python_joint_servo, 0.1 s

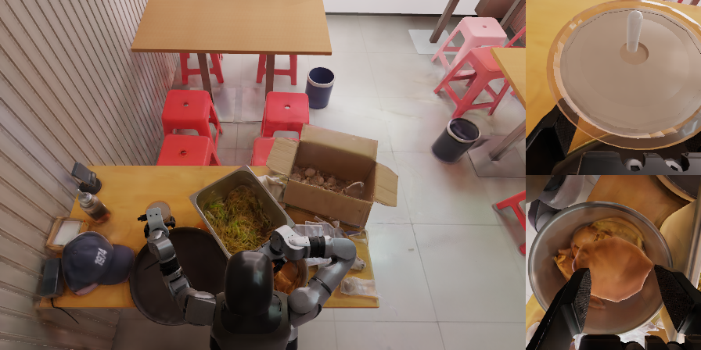R joints -93 -61 60 -44 36 56 73, 163 -49 151, -17 23 -96, 81 58 0, 56. L joints -33 32 32 -4 5 76 -26, 351 353 84, 75 22 -62, 27 -96 -1, 76. Camera -151 -12 1193, 54 -1 -84, 0 -100 2
right.servo_j([-1.620, -1.066, 1.047, -0.766, 0.633, 0.981, 1.266])
right.gripper.move(0.056)
left.servo_j([-0.584, 0.560, 0.556, -0.062, 0.095, 1.322, -0.458])
left.gripper.move(0.076)

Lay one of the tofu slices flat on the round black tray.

right.servo_j([-1.668, -0.990, 1.018, -0.735, 0.683, 1.050, 1.260])
right.gripper.move(0.053)
left.servo_j([-0.526, 0.579, 0.581, -0.119, 0.081, 1.348, -0.497])
left.gripper.move(0.073)
